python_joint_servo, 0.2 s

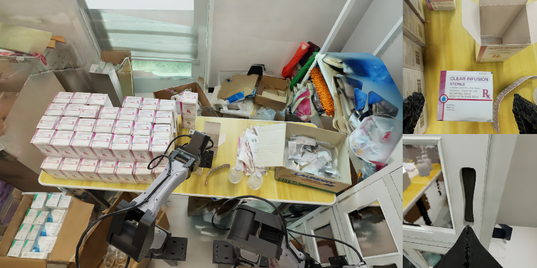R joints -110 73 20 39 -31 -6, -39 -516 152, 19 -96 -22, -98 -20 -1, 0. L joints -24 78 59 -37 -11 -15, 332 43 144, 56 -5 -82, -10 -99 -1, 94. Camera -107 10 970, 55 2 -84, 7 -100 2
right.servo_j([-1.912, 1.280, 0.356, 0.675, -0.538, -0.111])
right.gripper.move(0.000)
left.servo_j([-0.416, 1.365, 1.022, -0.645, -0.188, -0.261])
left.gripper.move(0.094)

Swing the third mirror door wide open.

right.servo_j([-1.920, 1.286, 0.354, 0.716, -0.556, -0.103])
